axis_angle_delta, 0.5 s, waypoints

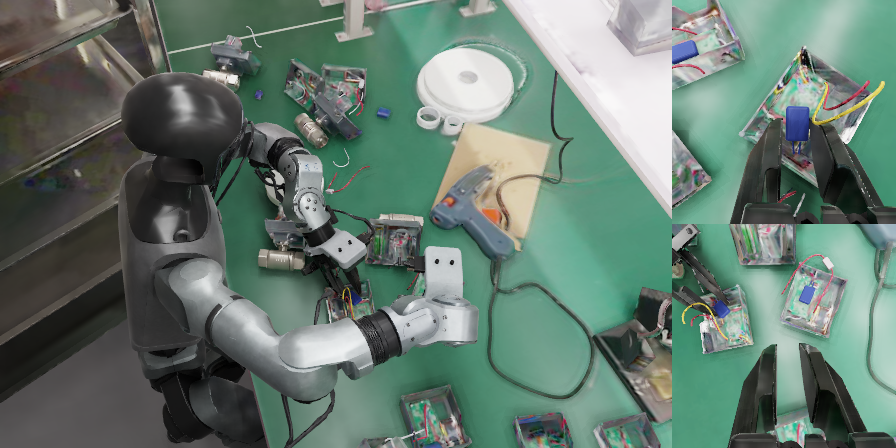R 320 -176 132, 10 58 -81, 94 -32 -12, 15. L 237 -76 41, 28 -63 -72, -91 -41 1, 19. Camera 74 -572 972, 15 56 -82, 96 -27 0

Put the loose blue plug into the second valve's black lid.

right position: 0.0 0.0 0.0; rotation: 0.43 -0.14 -0.89 0.1; gripper: 1.6
left position: 0.3 -0.5 -0.7; rotation: -0.67 0.26 0.69 0.3; gripper: 0.0
